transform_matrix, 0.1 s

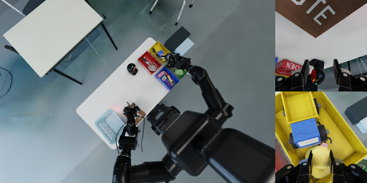R 517 -470 70, 39 -28 -88, -54 -84 2, 31. L 394 135 185, 42 -33 -85, 65 76 3, 47. Camera 385 66 1047, 7 -7 -100, -71 -71 0
right matrix: 0.744 -0.541 0.392 0.517 -0.466 -0.841 -0.276 -0.470 0.479 0.023 -0.878 0.070; gripper: 0.031
left matrix: -0.632 0.654 0.416 0.394 0.566 0.756 -0.329 0.135 -0.529 0.027 -0.848 0.185; gripper: 0.047

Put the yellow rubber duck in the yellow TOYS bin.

right matrix: 0.745 -0.542 0.389 0.516 -0.465 -0.840 -0.279 -0.470 0.478 0.027 -0.878 0.062; gripper: 0.000
left matrix: -0.633 0.653 0.416 0.395 0.566 0.757 -0.327 0.135 -0.528 0.028 -0.849 0.185; gripper: 0.048
